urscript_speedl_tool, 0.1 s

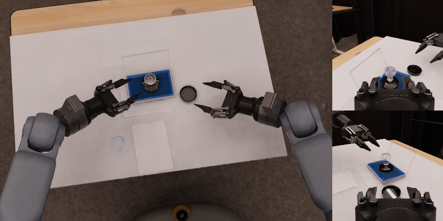R 102 1165 325, -84 42 34, 38 0 92, 67. L -90 1131 338, 71 47 53, 60 0 -80, 49. Camera 1219, 0 97 23, 100 0 0

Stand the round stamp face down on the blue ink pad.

halt
